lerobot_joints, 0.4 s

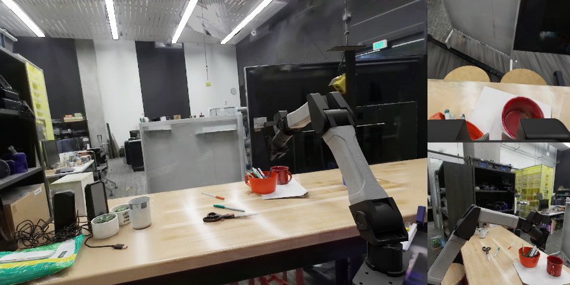R joints -35 124 108 -19 -6 -5, 495 -328 144, 73 -38 -57, -45 -89 1, 17. Camera -109 558 359, 76 -64 -11, -65 -76 -8
{"j1.pos": -35.0, "j2.pos": 123.8, "j3.pos": 108.0, "j4.pos": -19.1, "j5.pos": -6.3, "j6.pos": -5.0, "grip.pos": 23}

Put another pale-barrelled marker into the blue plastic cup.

{"j1.pos": -32.2, "j2.pos": 126.2, "j3.pos": 113.6, "j4.pos": -27.8, "j5.pos": -7.4, "j6.pos": -6.2, "grip.pos": 24}
